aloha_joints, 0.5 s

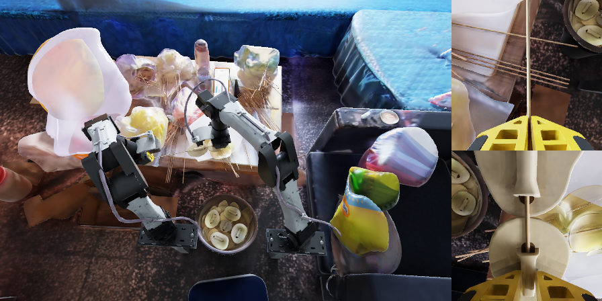R joints 41 127 119 -79 -1 -64, 328 66 564, 2 5 -100, 96 26 3, 9. L joints 36 99 71 -74 28 113, 257 320 553, 13 -48 -87, -96 -27 0, 1. Camera -138 17 1363, 48 2 -88, 5 -100 0
[0.622, 1.720, 1.239, -1.293, 0.489, 1.971, 0.01, 0.724, 2.214, 2.070, -1.381, -0.018, -1.110, 0.09]

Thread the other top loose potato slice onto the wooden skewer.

[0.622, 1.720, 1.239, -1.293, 0.488, 1.978, 0.00, 0.819, 2.240, 2.100, -1.332, 0.022, -1.016, 0.07]
